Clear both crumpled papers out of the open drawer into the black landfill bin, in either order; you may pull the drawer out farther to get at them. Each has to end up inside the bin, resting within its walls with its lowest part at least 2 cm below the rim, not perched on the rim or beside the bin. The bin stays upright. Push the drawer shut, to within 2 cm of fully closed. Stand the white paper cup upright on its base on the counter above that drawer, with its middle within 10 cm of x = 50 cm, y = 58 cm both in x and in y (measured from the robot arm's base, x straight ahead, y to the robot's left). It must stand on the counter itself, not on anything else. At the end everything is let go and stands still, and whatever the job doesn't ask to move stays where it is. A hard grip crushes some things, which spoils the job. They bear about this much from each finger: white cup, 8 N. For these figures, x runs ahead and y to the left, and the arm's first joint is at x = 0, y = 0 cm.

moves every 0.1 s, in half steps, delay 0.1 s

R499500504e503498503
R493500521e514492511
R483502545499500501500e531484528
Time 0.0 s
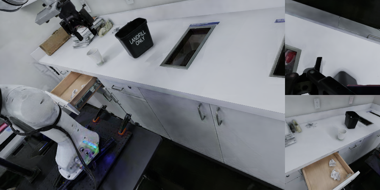C541 R413560424509600501406508533087e349484319

R470504578496500501500e551472548
R455508613e569464578
R439516643493498501500e582458607
R423528666492498500500e587458637
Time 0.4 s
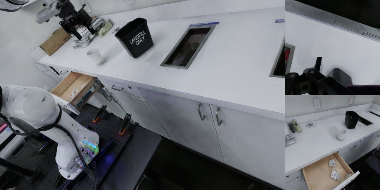C541 R407561432508600501406508532087e353482323

R400542683489498497500e581464665
R377558694487498496500e570476691
R349576700487498493500e549492712
R321594697486498492500e522510725
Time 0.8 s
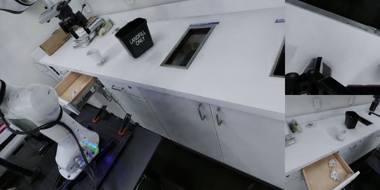C541 R390567456508600497405508530087e363477342

R372574643490500493500e506516673
R353586633491500492500e485532671
R328602625494500489500e464548670
R278626618496498487500e434568677
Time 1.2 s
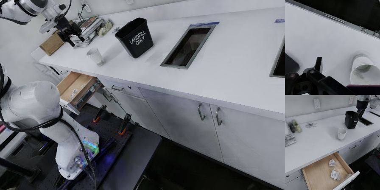C541 R364581476510599492405512528087e364479367

R326600589496498487500e439558637
R313618574497498486500e418576633
R306632558499500484500e401590622
R279652543503498483500e380608615
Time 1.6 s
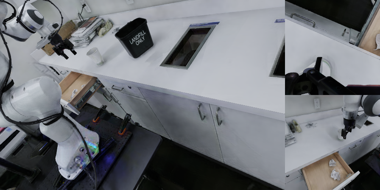C541 R332599486515598489405517525087e355487387

R336616531503498486500e405586584
R333624514504498484500e395596571
R340626502506498486500e394600555
R333632486507498484500e388608544
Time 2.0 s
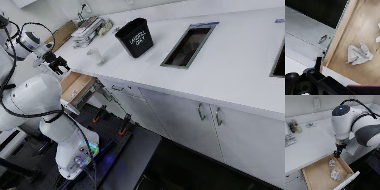C541 R303619485520597489405522523087e340500399

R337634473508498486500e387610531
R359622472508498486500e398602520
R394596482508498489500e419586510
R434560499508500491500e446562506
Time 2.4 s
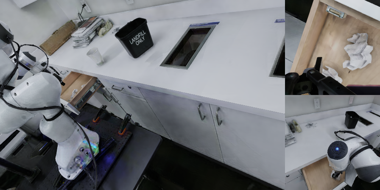C541 R278639477526596490406527522087e326513403

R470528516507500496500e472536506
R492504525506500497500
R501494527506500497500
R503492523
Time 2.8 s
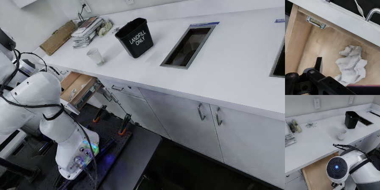C541 R272645475527596491407529522087e320519404

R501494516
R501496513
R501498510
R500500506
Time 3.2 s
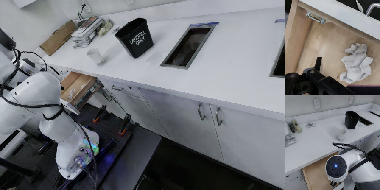C541 R272644477527596492407529522087e320519404

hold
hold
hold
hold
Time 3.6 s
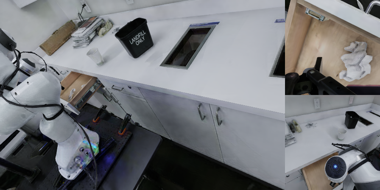C541 R272645478528596493407529522087e320520404

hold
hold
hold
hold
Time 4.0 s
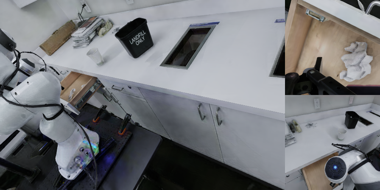C541 R272645478529596493407530522087e320520404

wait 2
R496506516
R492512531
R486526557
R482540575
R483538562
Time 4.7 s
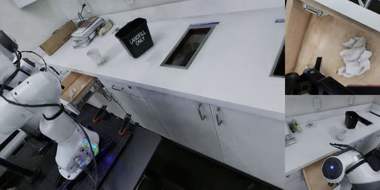C541 R271645482529595493408530523087e319523405

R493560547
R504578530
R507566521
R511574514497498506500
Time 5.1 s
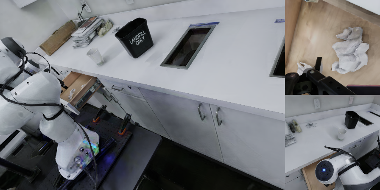C541 R271653487531595493408532524087e317533409

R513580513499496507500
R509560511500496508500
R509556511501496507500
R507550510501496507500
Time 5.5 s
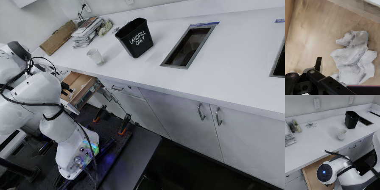C541 R274663487531595492408532524087e317539411

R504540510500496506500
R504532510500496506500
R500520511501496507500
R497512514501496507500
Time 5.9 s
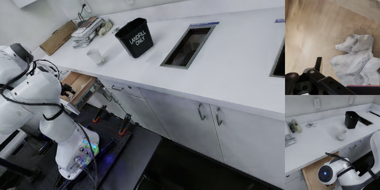C541 R275668487531595492408532523087e316541411

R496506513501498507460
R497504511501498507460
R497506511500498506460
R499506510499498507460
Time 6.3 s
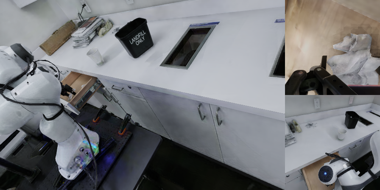C541 R275669487531595493408532524069e316542411

R499506507500498506460
R497506506500498506460
R496506499499498504460
R494504494497498503460
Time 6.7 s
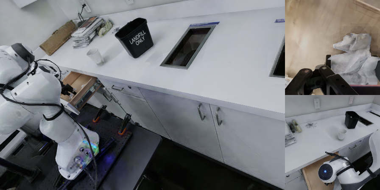C541 R276669489529595494407530523063e317542412

R496502493
R497500494
R499500496
hold
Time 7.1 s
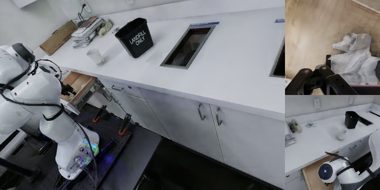C541 R275670489528596493407529522063e317542412

R496482499
R492462500
R480426503
R473390504
R477358503
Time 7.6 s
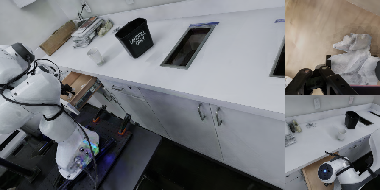C541 R273666489527596494406528522063e318540412

R482338499
R496334493
R508336486
R524342479
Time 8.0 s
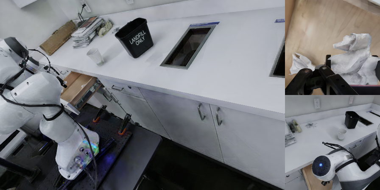C541 R269646492527596495406527522063e319532410

R537348472496502496490
R544368467496502496490
R548386466496502496490
R541424467494502497490
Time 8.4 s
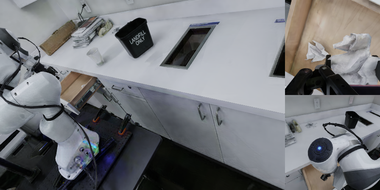C541 R270625492527596495406527522063e322521406

R532456470494502497490
R525480474494504497490
R520490477496504496490
R517490480496504496490
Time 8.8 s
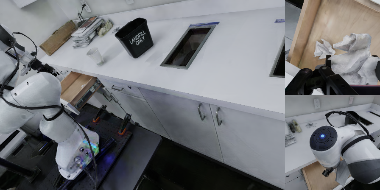C541 R273619491527596495406528522063e324515404

R513486484
R507484490
R503488494
R500494497
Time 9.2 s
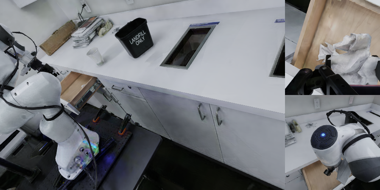C541 R275618489528596492407529522063e324514403

hold
R497504500
R499504501
R499504501
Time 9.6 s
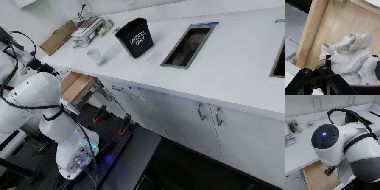C541 R275617488529595493407530522063e324513403

R499502504
R499502504
R497502503
R497502503
R497502503
R497502503
R497502503
R497502503
R497502503
R497502503
R497502503
R497502503
R513498516503498503490e507496501
R555482547507498504490e528480503
R627458590513496507490e558454501
R718428627520494508490e595426493
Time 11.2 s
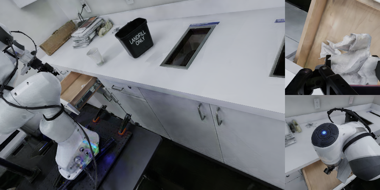C541 R278617491528596494407529524063e326512403

R691434597516494507490e586428490
R750412589518492507490e609406470
R808396573524488504490e626390445
R742418541520488503490e600408445
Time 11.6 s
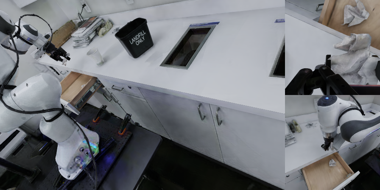C541 R310607513525597504406523527063e338506404

R801404515523488503490e617398422
R699434487516488501490e580422431
R764420464521488499490e595414405
R821408433527488496490e606410377
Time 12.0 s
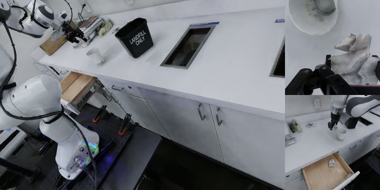C541 R357593521524596517406519528063e355493396

R754428432521490496490e586428394
R778424391523490494490e589428368
R764426359525488491490e576434350
R681448381518488493490e552450377
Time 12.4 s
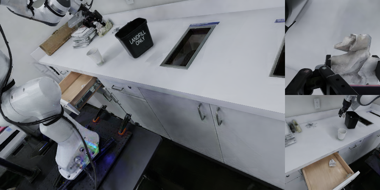C541 R399582515527592527406518530063e366485385

R674450360520490491490e542456367
R647456358521490490490e529464368
R628462363520490489490e522472376
R589472385513490490490e514480395
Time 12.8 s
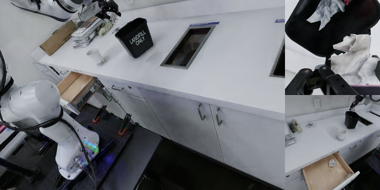C541 R432574497530588537407519532063e373480370

R532484425508490494490e506486426
R491492463506488497490
R476496487503488497490
R482500493501490496490
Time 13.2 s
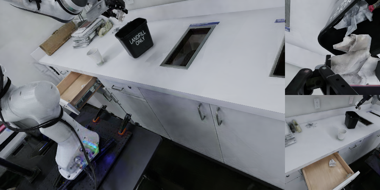C541 R441572486532586541407519532063e375478361

R486500494501492496490
R487498493501492496490
R490498493501494499490
R493496493
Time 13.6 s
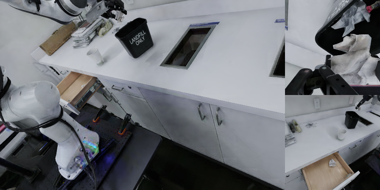C541 R440572486532585542407520530063e375478360

R497496494
R500496497
hold
hold
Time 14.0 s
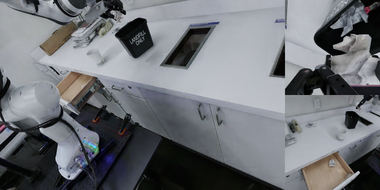C541 R439571485531585543406520528063e375478358

R503502500
R503502500
R504502501
R504502501
R504502501
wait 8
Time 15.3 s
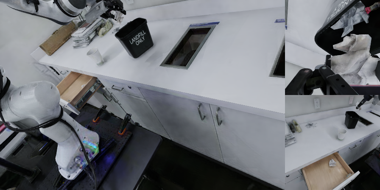C541 R439571485531585543406520528063e375478358

hold
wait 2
R507512510
R511528517
R520552528
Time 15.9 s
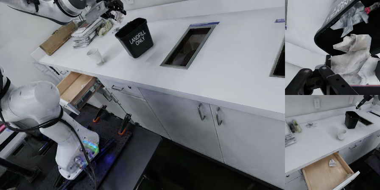C541 R439572485531585543406520528063e375478360

R530570538
R537582545
R541586549
R534566540
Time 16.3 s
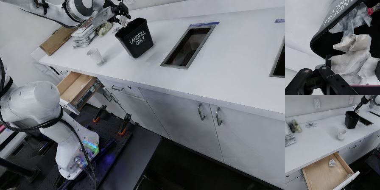C541 R442582489530585543406519528063e376480369

R533564541
R530564544
R528558542
R527554538
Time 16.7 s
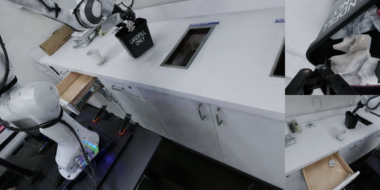C541 R446593494531585542406519529063e377484381

R521538530
R516522524
R509506517
R506496511
